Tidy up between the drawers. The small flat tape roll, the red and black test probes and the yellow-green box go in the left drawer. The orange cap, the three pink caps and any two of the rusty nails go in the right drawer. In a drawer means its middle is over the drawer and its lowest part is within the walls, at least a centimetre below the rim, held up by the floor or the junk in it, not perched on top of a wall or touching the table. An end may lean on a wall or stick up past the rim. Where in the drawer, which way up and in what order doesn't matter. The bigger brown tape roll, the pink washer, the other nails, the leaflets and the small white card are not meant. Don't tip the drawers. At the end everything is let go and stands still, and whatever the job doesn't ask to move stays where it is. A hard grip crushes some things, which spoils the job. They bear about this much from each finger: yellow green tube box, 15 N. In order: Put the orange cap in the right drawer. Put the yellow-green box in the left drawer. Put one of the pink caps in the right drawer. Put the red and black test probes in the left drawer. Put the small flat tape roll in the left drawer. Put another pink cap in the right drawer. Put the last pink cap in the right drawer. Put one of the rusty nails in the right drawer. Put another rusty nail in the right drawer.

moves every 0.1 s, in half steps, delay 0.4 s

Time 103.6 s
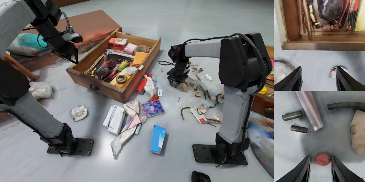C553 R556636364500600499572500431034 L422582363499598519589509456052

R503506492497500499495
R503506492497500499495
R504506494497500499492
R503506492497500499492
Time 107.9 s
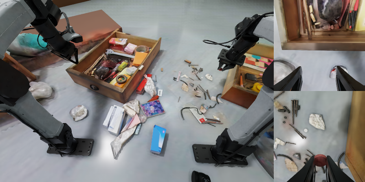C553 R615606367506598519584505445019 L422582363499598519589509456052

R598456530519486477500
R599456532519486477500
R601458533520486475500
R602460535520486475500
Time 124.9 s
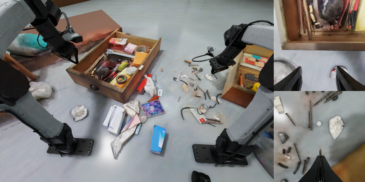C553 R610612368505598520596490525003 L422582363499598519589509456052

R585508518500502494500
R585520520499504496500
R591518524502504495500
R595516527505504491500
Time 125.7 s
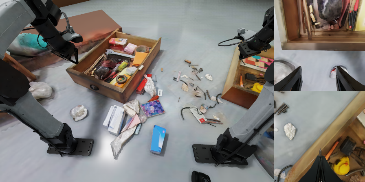C553 R639595375517594531596478515003 L422582363499598519589509456052

R599538534511506489500
R598542535511506489500
R600544540512506487500
R599546538512506487500
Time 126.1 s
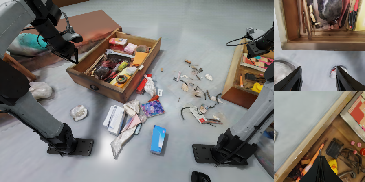C553 R652597378521592534596474511003 L422582363499598519589509456052

R598548536512506487500
R600550536514506486500
R599554534514506486500
R599554532514506486500
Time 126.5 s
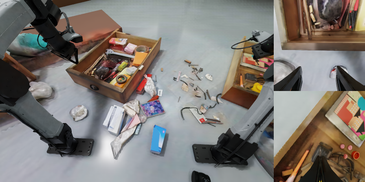C553 R665602381526589536595469507003 L422582363499598519589509456052

R585560531511506489500
R569562527510504492500
R551560521509504494500
R542554518507504495500
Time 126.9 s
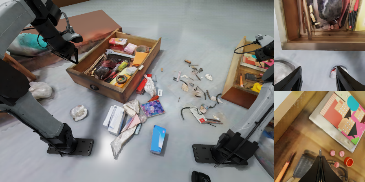C553 R677609385532586539593464503003 L422582363499598519589509456052

R538550515507504495500
R535552512506504498500
R531548507
R527548504
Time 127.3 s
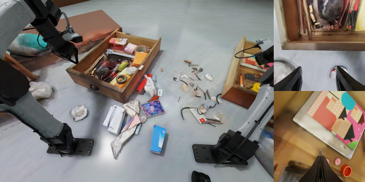C553 R685616388535584541592461500003 L422582363499598519589509456052

R522548502
R519554503501502502500
R515558500
R516552502
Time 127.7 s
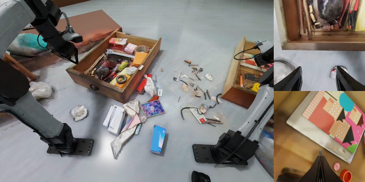C553 R688618389537583543592460498003 L422582363499598519589509456052

R516546502
R516540502
R516538502
R515538500
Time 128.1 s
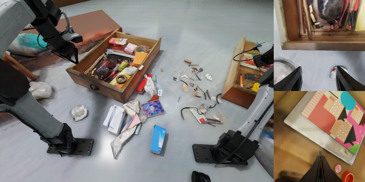C553 R688621389537583542592460498003 L422582363499598519589509456052

R515540500499502503518
R514540499499502503518
R513534499499502503511
R509514501
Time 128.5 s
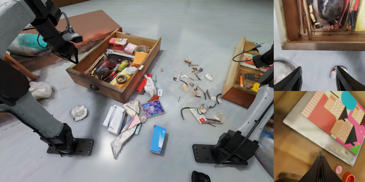C553 R688621389537582543591460498003 L422582363499598519589509456052

R506492504
R503484507
R500486506
R500488504
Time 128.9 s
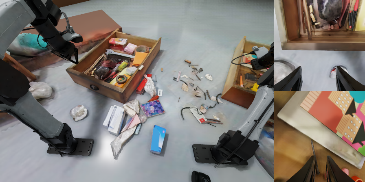C553 R690628388536584540592461498020 L422582363499598519589509456052

R499490503
R499492503
R499492503
R498496501
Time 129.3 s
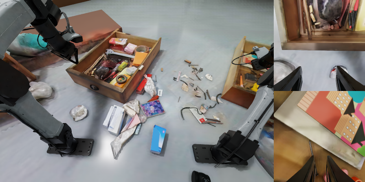C553 R690628389537583541592461497020 L422582363499598519589509456052

R497502497
R497504497
R497504497
R497504497
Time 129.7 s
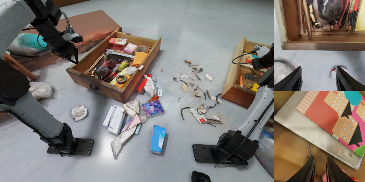C553 R691626389537583542592460497020 L422582363499598519589509456052

R499504496
R499504496
R497504497
R497504497
R497504497
R496480495
R494454496500500500500
R470418490498496501500
R447390485496492501500
R416382473491488504500
R395368473491484504500
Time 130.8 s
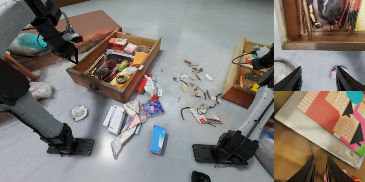C553 R690626389536584541592461497020 L422582363499598519589509456052

R393384474491484504500
R401414472490484506500
R412444468486486508500
R413472464484486508500
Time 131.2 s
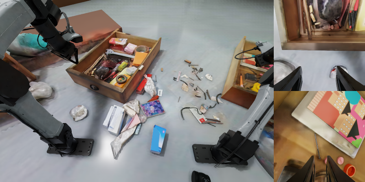C553 R683616385533586539593464500020 L422582363499598519589509456052

R408484463486486508500
R404480465488486507500
R407470472493486503500
R411468475496486501500
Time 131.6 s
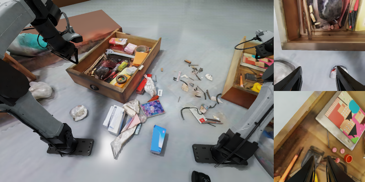C553 R669602382528588538594467508020 L422582363499598519589509456052

R412476472495488504500
R412480474495488504500
R413484476495490504500
R412488472493490505500
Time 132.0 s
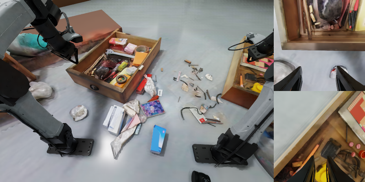C553 R654602377520593531595474517020 L422582363499598519589509456052

R414498472493490505500
R417508470493490505500
R419518470493490505500
R425524478495490504500
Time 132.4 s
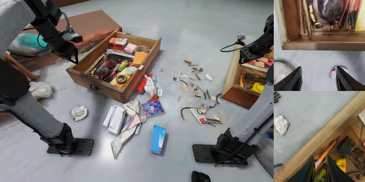C553 R640601372515595528595478524020 L422582363499598519589509456052

R429530483497490503500
R433532488497490503500
R433534488496492501500
R434534490496492501500
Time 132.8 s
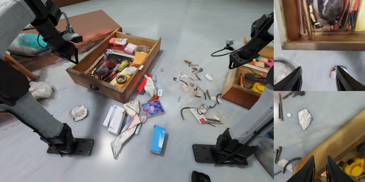C553 R626605366509597522594484531020 L422582363499598519589509456052

R435534487498490501500
R441532487498492501500
R449526490500492500500
R457520495500494500500
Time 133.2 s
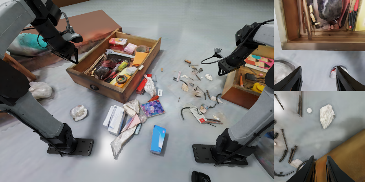C553 R615613362505599516592489537020 L422582363499598519589509456052

R464514497
R471510498502496499500
R478504500
R483500500
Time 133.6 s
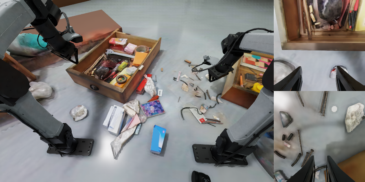C553 R605621359503599511591493542020 L422582363499598519589509456052

R485500500502498499500
R483502496
R484500498
R483502494500498500500
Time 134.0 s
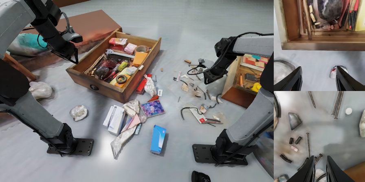C553 R600625358502600510590494543020 L422582363499598519589509456052

R484500498
R488496498
R491494499
R494494500
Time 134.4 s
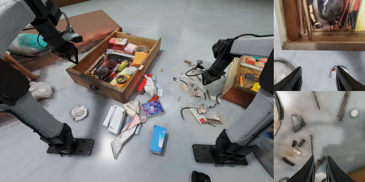C553 R598626358502600510590494543020 L422582363499598519589509456052

R496492500
R496492500
R496492500
R496492500
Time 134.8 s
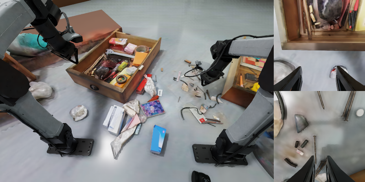C553 R597627357501600509590495543020 L422582363499598519589509456052

R497494499
hold
hold
hold
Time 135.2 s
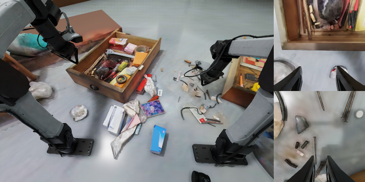C553 R597627357502600510590494543020 L422582363499598519589509456052

hold
R499518498494502500500
R499534496490504502500
R500546494486502501500
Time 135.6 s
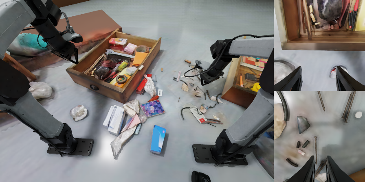C553 R597626357502599510590494543020 L422582363499598519589509456052

R498558490482502503500
R498556490484502502500
R499546492486502501500
R499538492487502501500
R499534492490502502500
R500532494490502502500
R500530494490502502500
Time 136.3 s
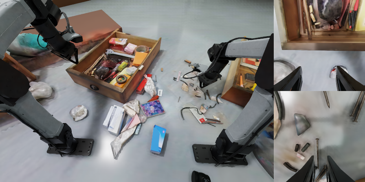C553 R596631356501600505590497543020 L422582363499598519589509456052

R500528494490502502500
R500524494492502501500
R500518496494502500500
R500518496494502500500
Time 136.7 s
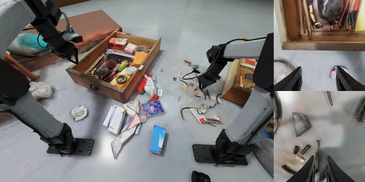C553 R596634356500600502590499543020 L422582363499598519589509456052

R500518496494502500500
R500518496494502500500
R500516496494502500495
R499510498496500500495
R500506500498500501492
R499506498498500501493
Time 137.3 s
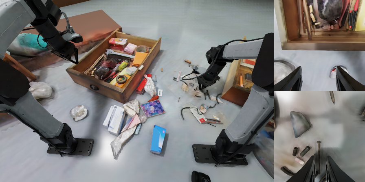C553 R596635355500600501590500543020 L422582363499598519589509456052

R499506498498500501494
R499504498498500501495
R499504498498500501495
R499504498
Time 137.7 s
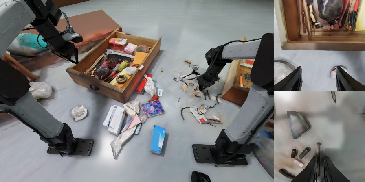C553 R596636355500600500590500543012 L422582363499598519589509456052

R499504498
R499504498
R499504498
R499504498498500501506
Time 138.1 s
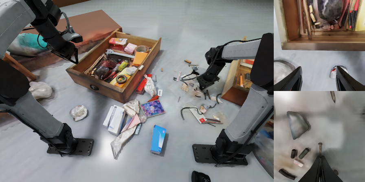C553 R596636355500600499590500543003 L422582363499598519589509456052

R499504498
R499490503504500500500
R500476506508500499500
R501450513518500497500
R501422519526500496500
R501424519526500496500
R503430518525500497500
R501452513516500498500
R501466508513500499500
R501468508513500499500
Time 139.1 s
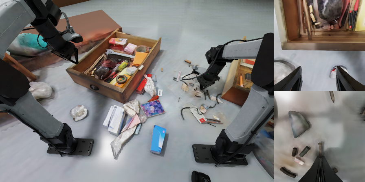C553 R596634356501600502590499543003 L422582363499598519589509456052

R501468508513500499500
R501470508510500498500
R500478506508500499500
R500490504
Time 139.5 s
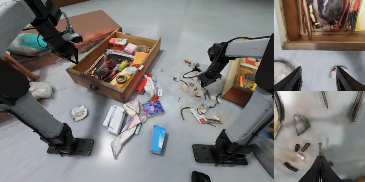C553 R596630357501600506590496542003 L422582363499598519589509456052

R501496502
hold
hold
R515482505502500499500
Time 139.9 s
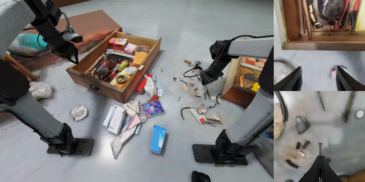C553 R597627357502599510590494542003 L422582363499598519589509456052

R530464510506500498500
R555432519510506498500
R576404524516512496500
R591392524515516494500
R591394518513518495500
R595410516509518496500
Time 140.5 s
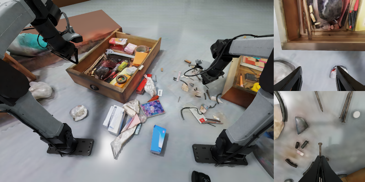C553 R598625358502599511591493542003 L422582363499598519589509456052

R600428514507520495500
R598460513503518497500
R589490514499516498500
R582508513496514500500
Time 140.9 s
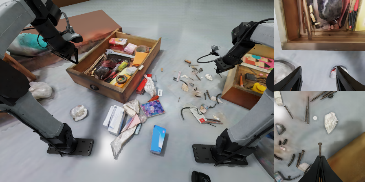C553 R613607365507597523594486530003 L422582363499598519589509456052

R583514519499512498500
R589516523501512497500
R589518525503514497500
R593524528505514496500
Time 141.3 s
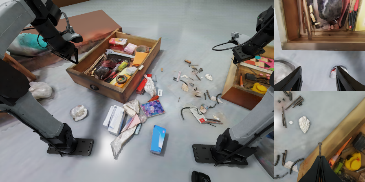C553 R628597368513595529597482517003 L422582363499598519589509456052

R591530529507514495500
R592532532509514494500
R596534535510514494500
R598536536510514494500
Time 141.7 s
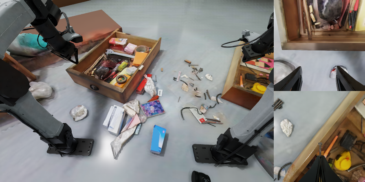C553 R642597370517594530598480508003 L422582363499598519589509456052

R598538536510514494500
R596542537512516493500
R596544535512516493500
R593546534512518493500
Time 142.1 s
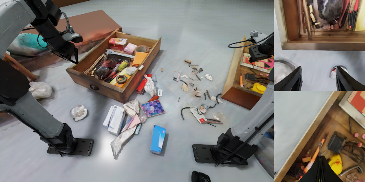C553 R654600373521592532597478500003 L422582363499598519589509456052

R598548535512518493500
R598550535513518495500
R597552533513518495500
R581562526511518496500
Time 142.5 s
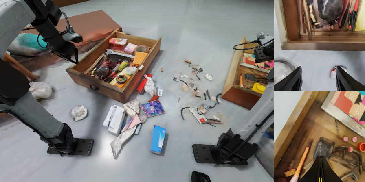C553 R668605377526590534597475492003 L422582363499598519589509456052

R561566519508516499500
R547566516506514500500
R543558515506512500500
R541550516507510497500
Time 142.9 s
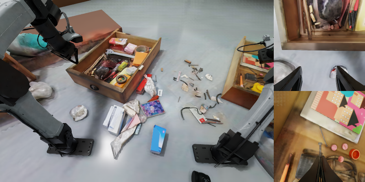C553 R681611382531587537595473482003 L422582363499598519589509456052

R539542512507510497500
R534532510506508498500
R528536506504506499500
R522540506
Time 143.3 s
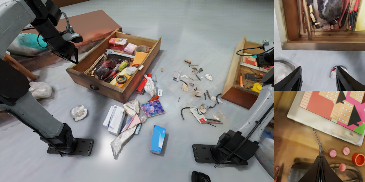C553 R685619383532587537594475477003 L422582363499598519589509456052

R519542503
R516550502
R513554501497502503500
R515544500
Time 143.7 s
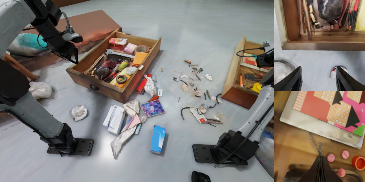C553 R688620384534586538593475474003 L422582363499598519589509456052

R515538500
R513532501
R513528501
R515528500500504500518
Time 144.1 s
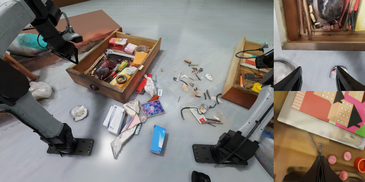C553 R688623384534586538593475474003 L422582363499598519589509456052

R515528500500504500518
R513524499500502500511
R511516500
R507502502
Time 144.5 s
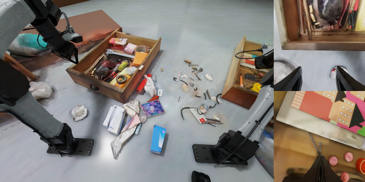C553 R688624384534586538593475474006 L422582363499598519589509456052

R504494505
R501494504
R499496503
hold
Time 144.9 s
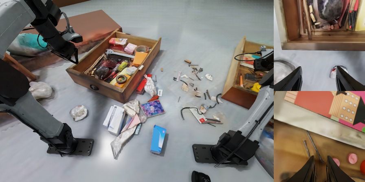C553 R690628384533587537593476473020 L422582363499598519589509456052

hold
hold
R497476497
R496452495499500498500
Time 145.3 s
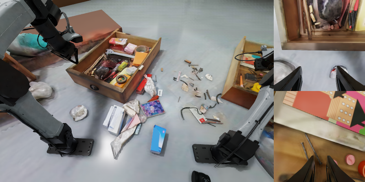C553 R690627384534586538593475473020 L422582363499598519589509456052

R487416477
R473396459
R459380434494502502500
R454352426
R452342418497500499500
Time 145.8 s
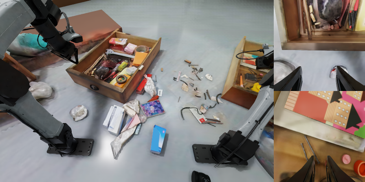C553 R691623385535585539593474472020 L422582363499598519589509456052

R452352416
R455392423493500503500
R457426435489500504500
R468460457490498506500
